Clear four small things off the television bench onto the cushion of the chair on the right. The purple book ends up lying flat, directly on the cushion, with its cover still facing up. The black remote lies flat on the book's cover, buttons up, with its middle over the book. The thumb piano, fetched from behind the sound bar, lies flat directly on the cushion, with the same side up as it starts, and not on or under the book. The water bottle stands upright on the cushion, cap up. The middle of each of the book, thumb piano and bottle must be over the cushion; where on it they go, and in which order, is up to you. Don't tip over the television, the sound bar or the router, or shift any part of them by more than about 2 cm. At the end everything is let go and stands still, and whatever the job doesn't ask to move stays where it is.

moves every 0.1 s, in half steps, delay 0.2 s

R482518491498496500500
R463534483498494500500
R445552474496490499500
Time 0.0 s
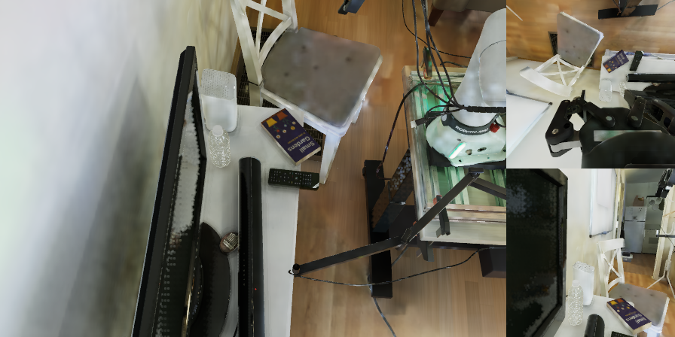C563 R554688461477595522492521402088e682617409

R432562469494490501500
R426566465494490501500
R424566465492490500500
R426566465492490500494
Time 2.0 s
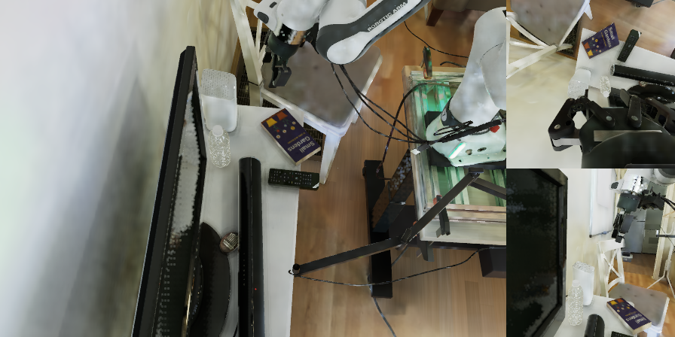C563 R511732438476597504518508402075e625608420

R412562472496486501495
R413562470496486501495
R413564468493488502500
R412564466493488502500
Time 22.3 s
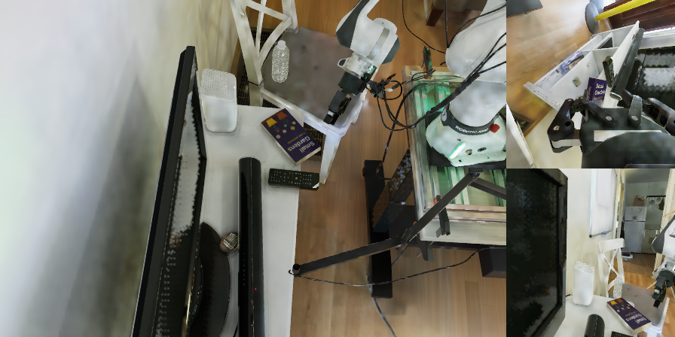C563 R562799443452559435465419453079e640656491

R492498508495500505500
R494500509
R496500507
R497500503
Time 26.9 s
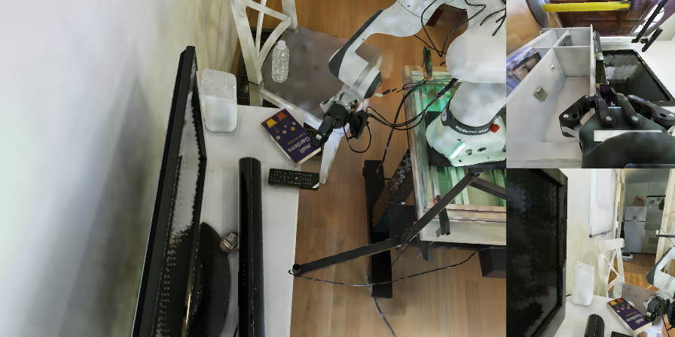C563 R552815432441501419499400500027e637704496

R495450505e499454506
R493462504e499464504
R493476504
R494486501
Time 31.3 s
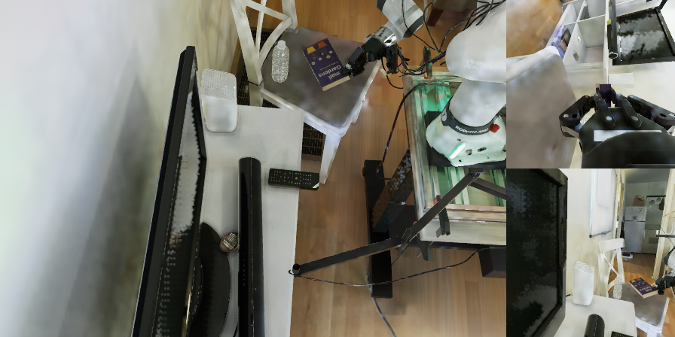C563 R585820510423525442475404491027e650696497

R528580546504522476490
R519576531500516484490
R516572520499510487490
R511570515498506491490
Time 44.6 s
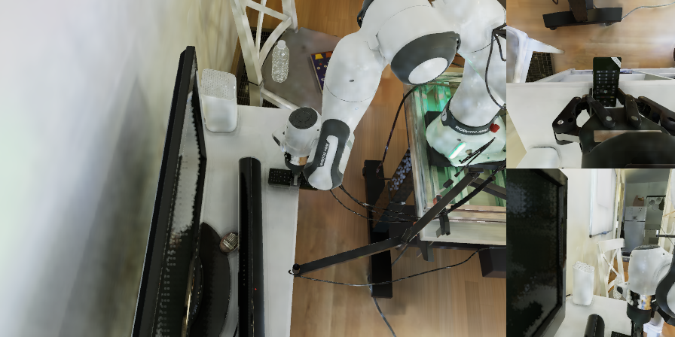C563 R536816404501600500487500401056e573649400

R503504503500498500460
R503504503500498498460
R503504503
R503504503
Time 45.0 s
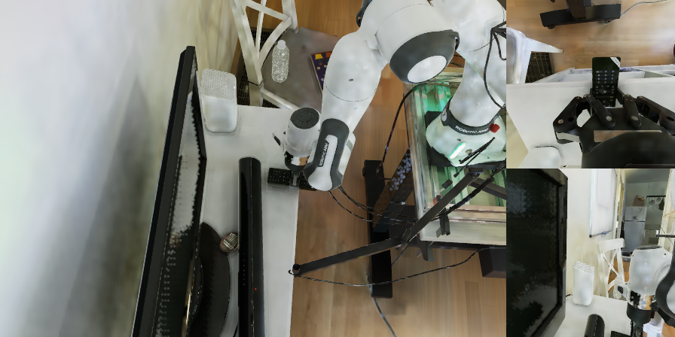C563 R535816403500600500485500401054e572649401

R503504503
R503504503
R506486501
R508466502
R518440502
R527414500
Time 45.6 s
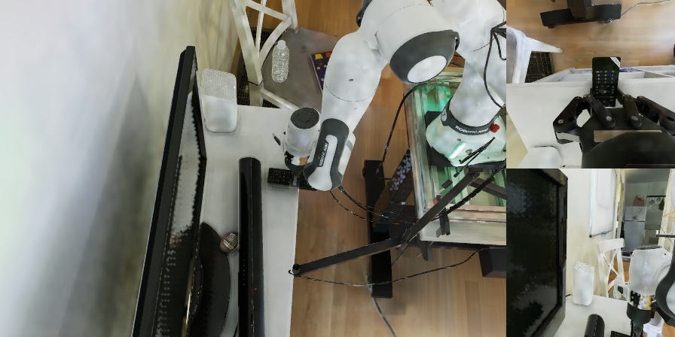C563 R535816403500600500486500401054e573649401

R525416498
R522426493
R520442493
R517458496
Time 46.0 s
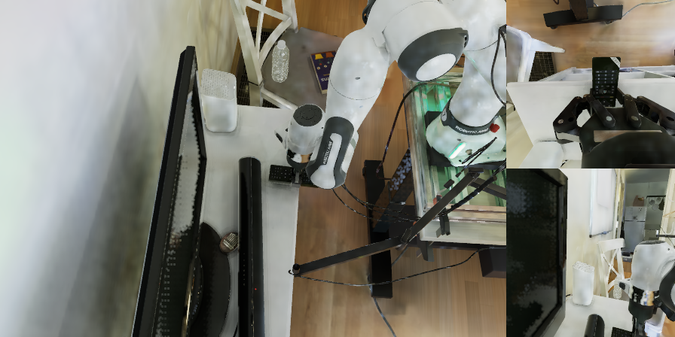C563 R536812404499600501487501401054e575646399

R515466499
R513470499
R507472498
R503476495
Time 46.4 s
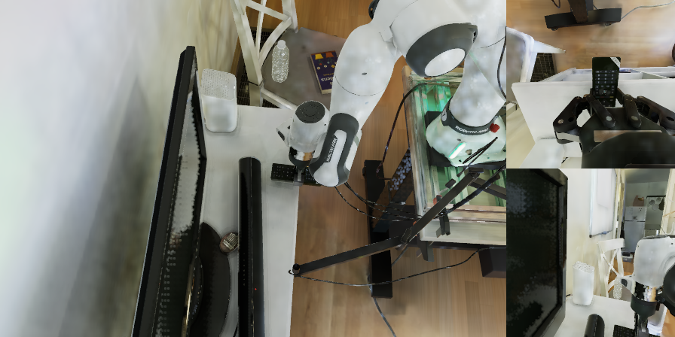C563 R538809404500600501487501401054e577642399

R501484494
R501494496
hold
R500506502
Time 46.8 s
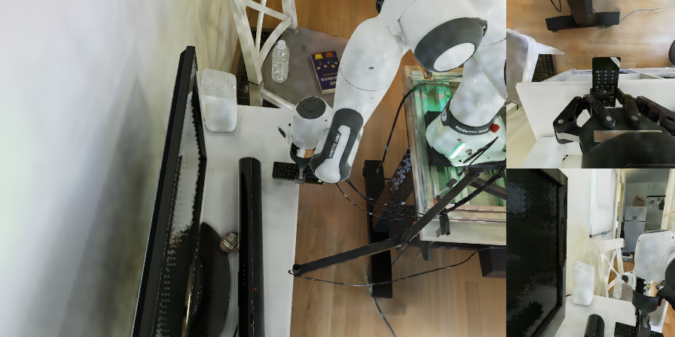C563 R538805403501600500487500401054e580639399

R498508501
R498508501
R498508501
R498508501
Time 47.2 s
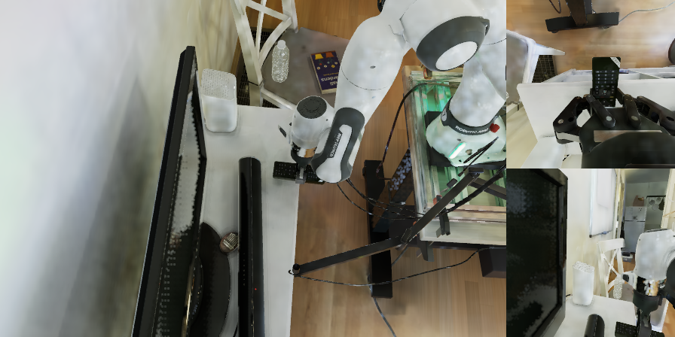C563 R539805403501600500486500401054e580639399

R498508501
R496506501
R496506501
R494504501
R492502500
R494502501
R494500501
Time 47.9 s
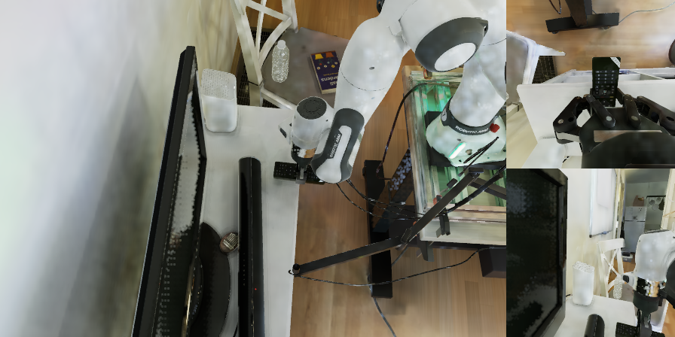C563 R539805403501600500486500401054e580639399

hold
hold
hold
hold
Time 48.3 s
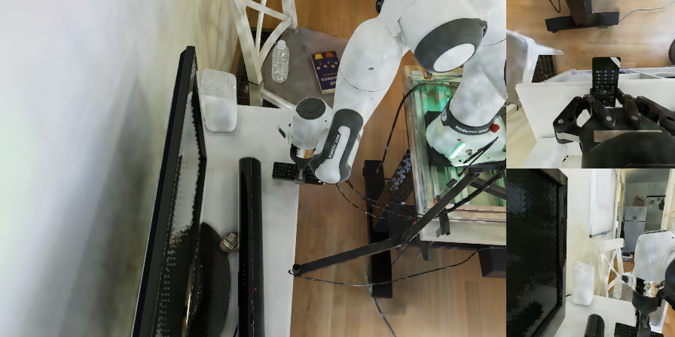C563 R538805403501600500486500401054e579639399

hold
R505496528501506502490
R511490554501512502490
R517486580500520500490
R524482595500524500490
R526476597498524500490
R526470593498524501490
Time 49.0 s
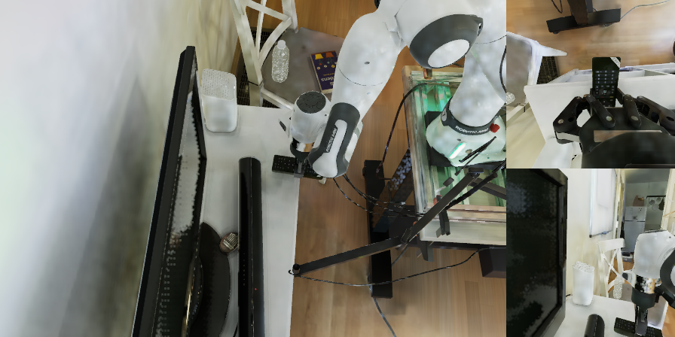C563 R539806411501600501480501402054e579639403

R528468587498522501490
R529466583498522501490
R529470581498522501490
R531472582498522501490
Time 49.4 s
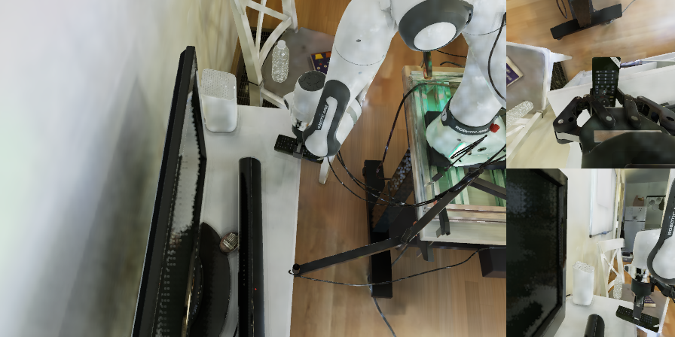C563 R541805426501600501467502406054e578638412

R533478584498522501490
R534482587498522501490
R535486585498522501490
R533490584498522501490
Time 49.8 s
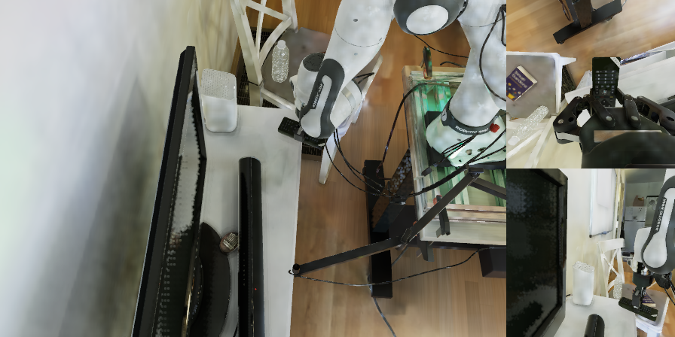C563 R545803440501600501455502411054e579637420

R534494580497522503490e520492571
R532498580497522503490e517498572
R530506579497522503490
R528512579498520501490
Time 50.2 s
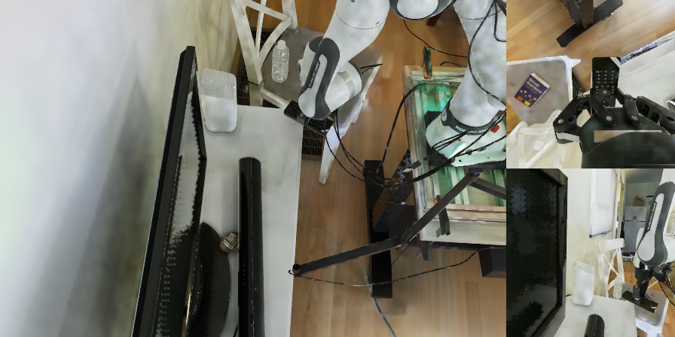C563 R549804454501600501443502418054e580637429

R526520579498520501490
R523528576498518501490
R524534576498518501490
R524538576498520501490
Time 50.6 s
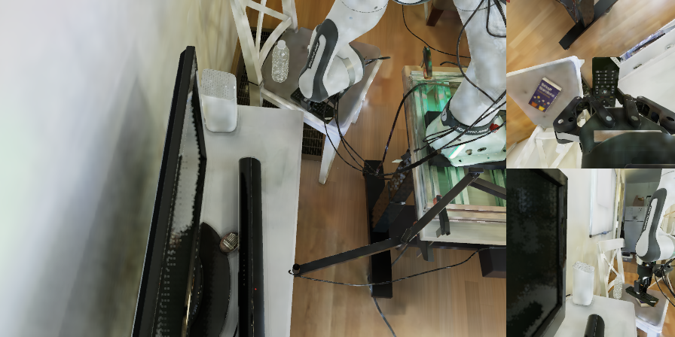C563 R555805467501600501433501425054e582639439

R524540576497520503490
R523542576497520503490
R521542575497520503490
R521540575497520503490
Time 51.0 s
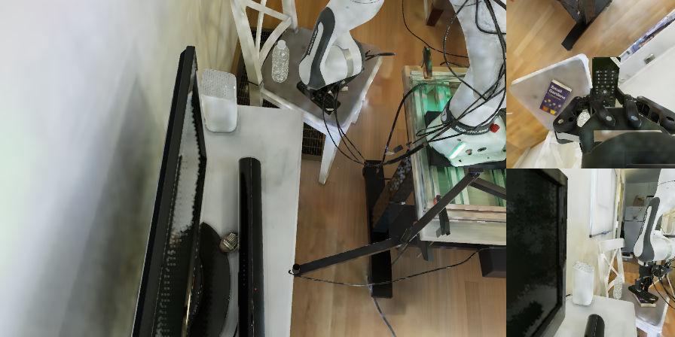C563 R560809480502600501425502433054e583643448

R519540575497520503490
R521542575497520503490
R521542575497520503490
R524542576496522501490
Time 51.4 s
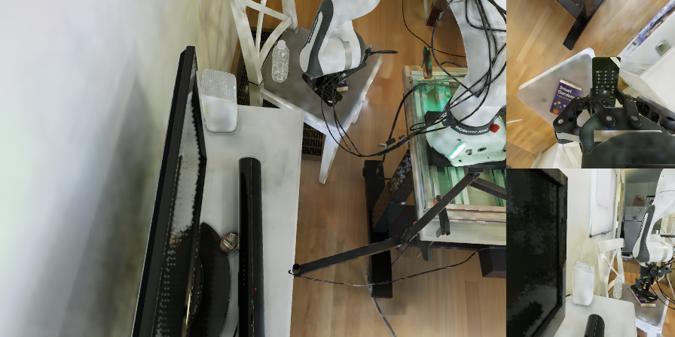C563 R565814493501600501418502442054e584648456

R524542578496522501490
R524542578496522501490e517546549
R520542577495522503490e519546550
R523542576493524502490
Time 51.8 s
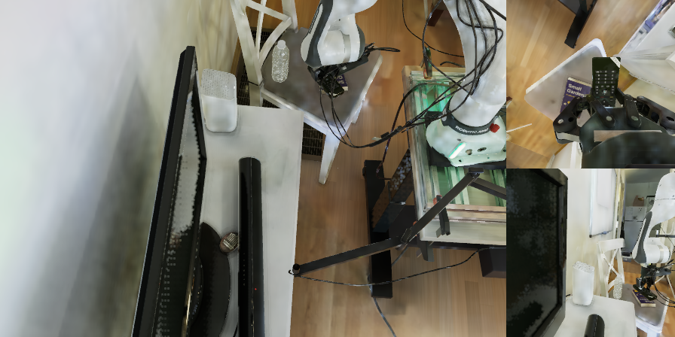C563 R570819505501600502412502452054e586654464

R524542578493522502490
R524542580493522502490
R522544579496522501490
R522544579496522501490
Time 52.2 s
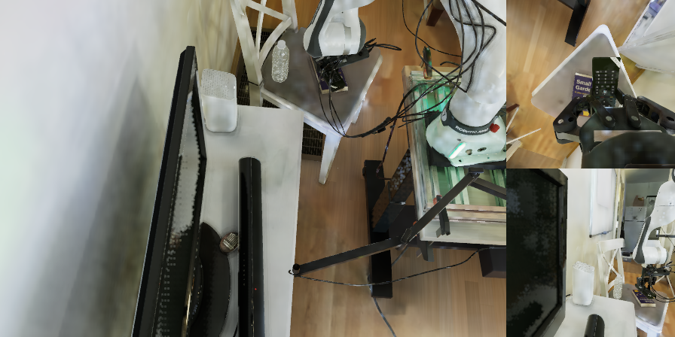C563 R574824517501600502407502463054e588661470

R522546579496524501490
R520546577493524502490
R511536554493516502490
R509540546495514503490
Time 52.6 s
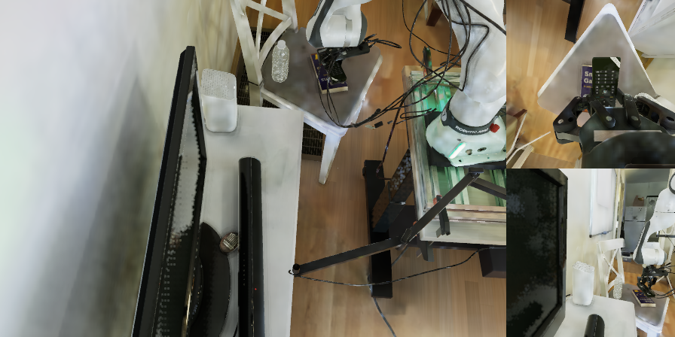C563 R579829530501600502404502474054e590667475

R505542536496514501490
R500536525496512501490
R498538518496506501490
R497538512495504503490
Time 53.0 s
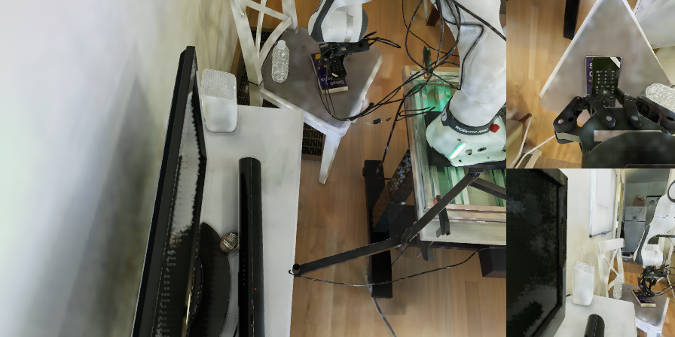C563 R582834538501600502402501481054e592674478

R497530505493502502490
R497530503493502502490
R496528501493500502490
R494526501495500503490
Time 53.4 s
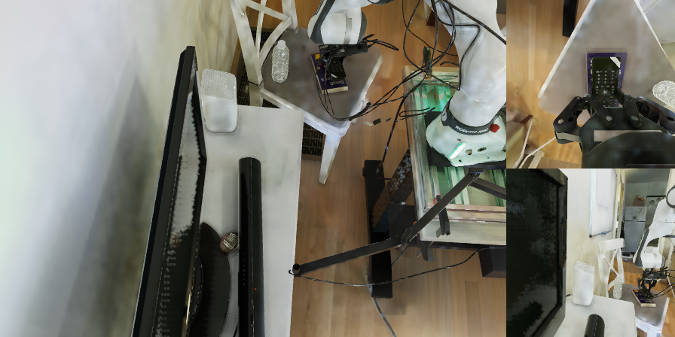C563 R583839540501600502401501483054e592679479

R494522499
R495522497495500503490
R493522496495500503490
R493522496495500503490
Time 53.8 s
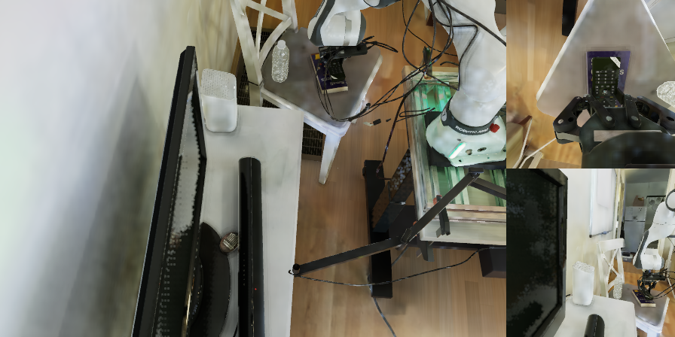C563 R583842541501600502401502483054e592682479

R491522496495500503490
R491518496495502503490
R491512496495502503490
R491508496495502503490
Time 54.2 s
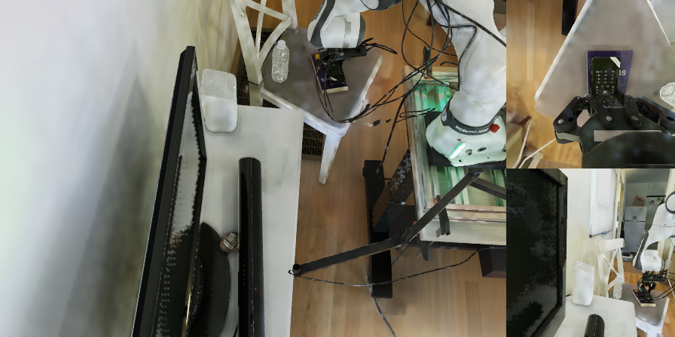C563 R583844541501600502401502483054e592684480

R493504496495500503490
R493504494495500503524
R493504494493500502524
R494504492493500502524
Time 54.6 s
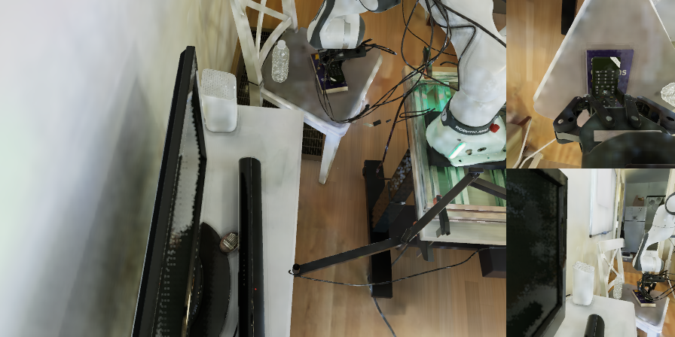C563 R583845541501600502401502483054e592685480

R495504495495500503517
R497502495498500501508
R499502496
R499502496
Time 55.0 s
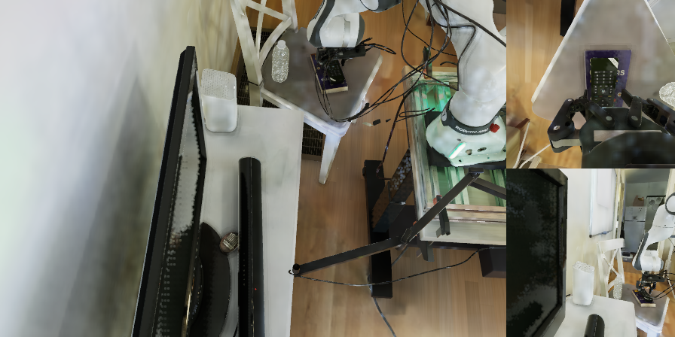C563 R582845541500600500401500484078e592685480

hold
hold
hold
hold
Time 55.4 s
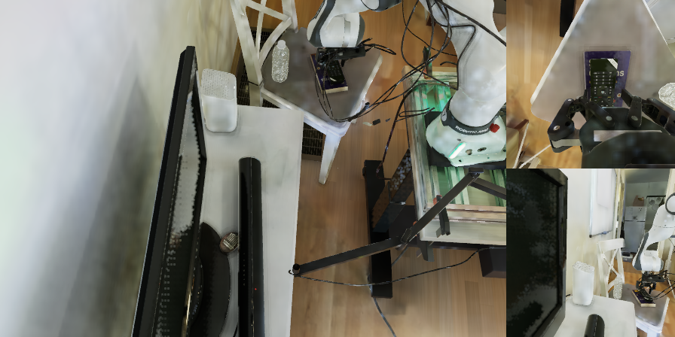C563 R582845540500600499401500484078e593685480

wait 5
R499468496
R496436491
R488412472
R481394450
R475400426
R473410409500498498500
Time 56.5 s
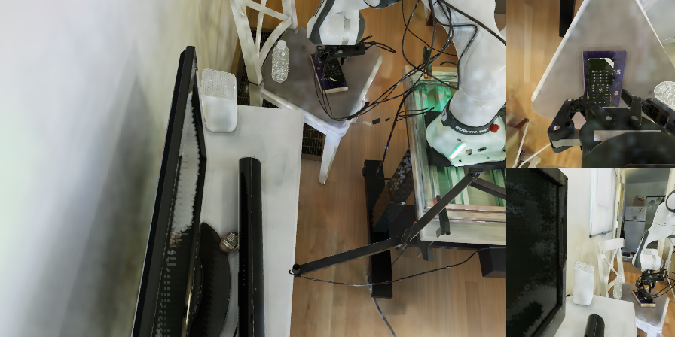C563 R580841540499600500401499483078e592681479

R473424401
R473434401
R474438403
R474438407504502499500
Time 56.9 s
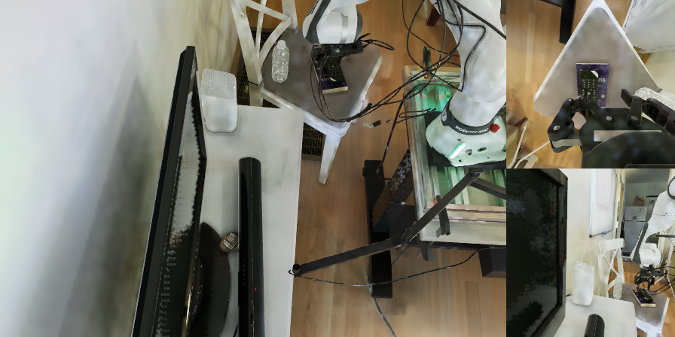C563 R574831530500600498402499481078e589670474

R473436409
R475434409
R475434411504502501500
R475434411
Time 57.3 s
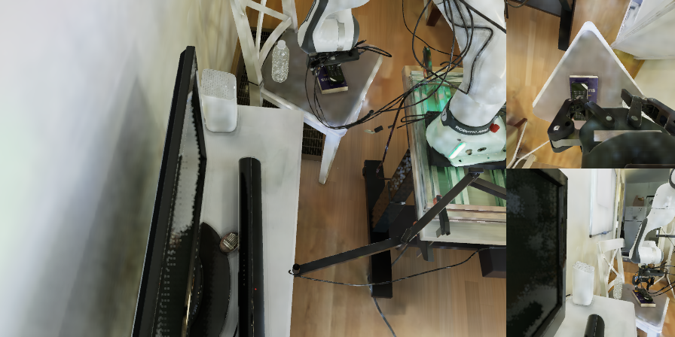C563 R568826517500600498402500480078e585663468

R475434411
R476436414504502501500
R476436414
R476436414
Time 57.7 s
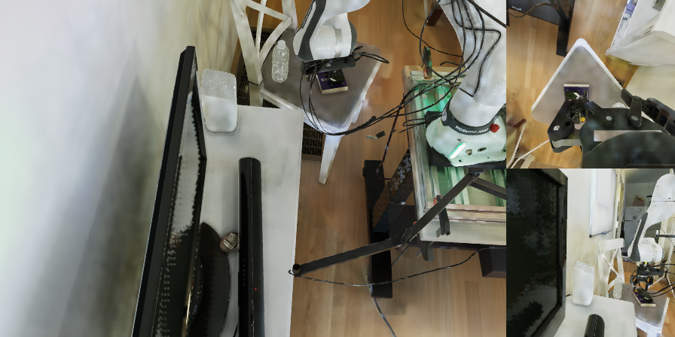C563 R563820505500600498402500478078e583656461

R476436414506502501500
R476436414506502501500
R476438414506502501500
R475438416
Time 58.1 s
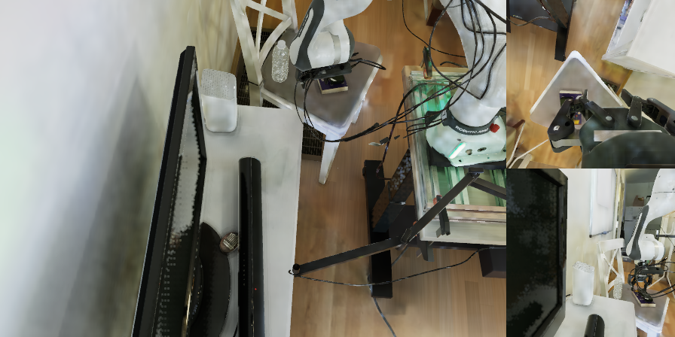C563 R557814492500600498403500477078e581649452

R477438418506502501500
R478438421506502501500
R480438423506502501500
R481438425506502501500
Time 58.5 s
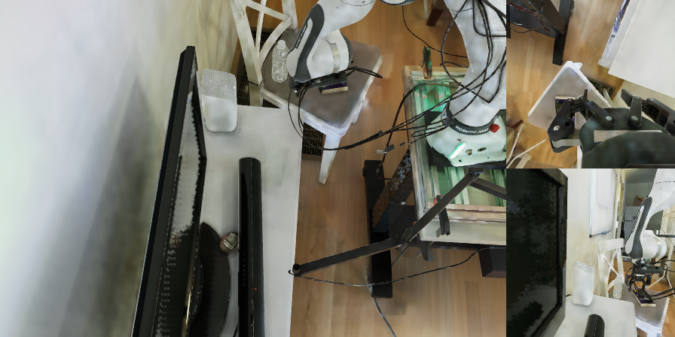C563 R550808479500600498403499476078e580644443

R480438423
R480438423
R480438421502502500505
R481440419500502500505
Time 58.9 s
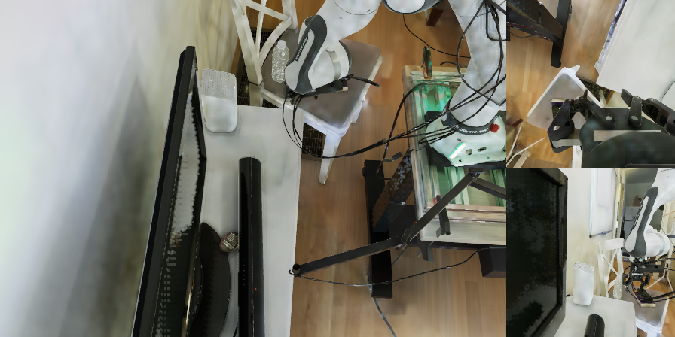C563 R544802468499600500403499475078e580639432

R481440419
R481440419500500498500
R481442419
R481442417e543456445
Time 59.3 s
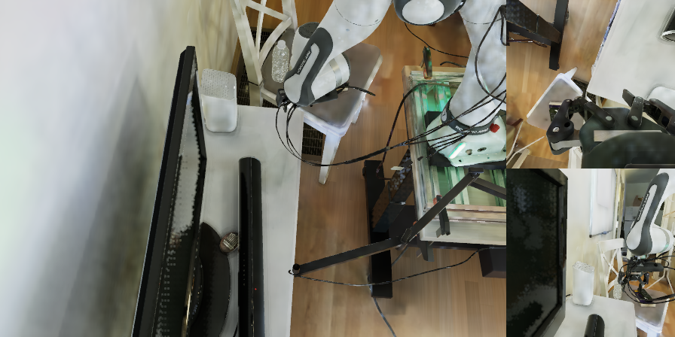C563 R538796456499600501403499474083e582634422

R481444417498500500500e545458451
R483444420
R480446421
R479448419498500500500
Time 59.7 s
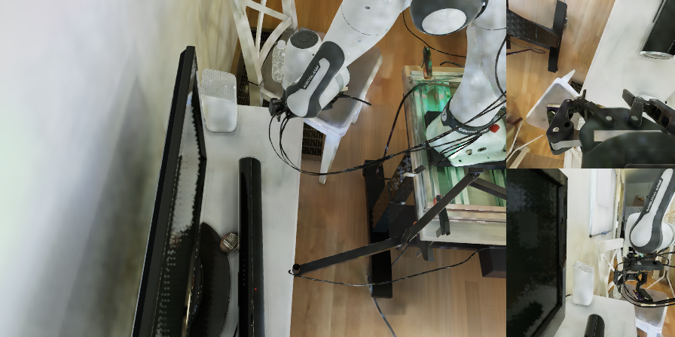C563 R532790444499600502404500473083e585630413

R477452416
R474458415
R472464415
R467468418498500500500
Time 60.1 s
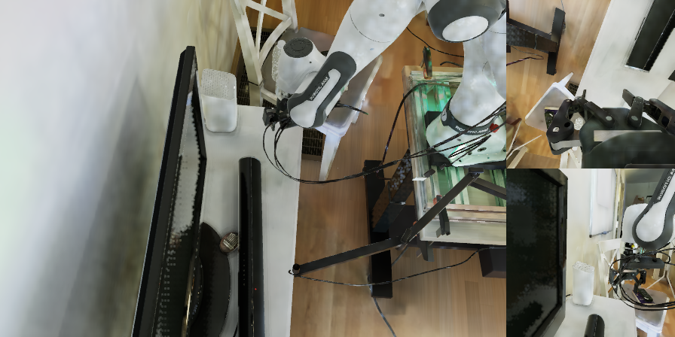C563 R528785432499600502404499472083e589627406

R463474417500492500500
R460478418502482500500
R460484418501470502500
R458492420503462503500
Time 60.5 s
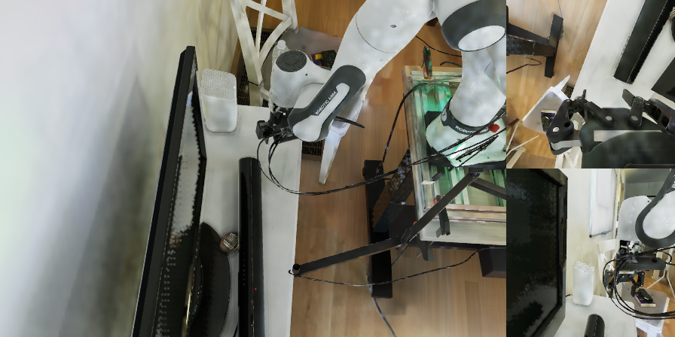C563 R522782419498600502405499469083e591627401

R458502420503458503500
R456510419505452503500
R455518417505450503500
R452522418505448503500
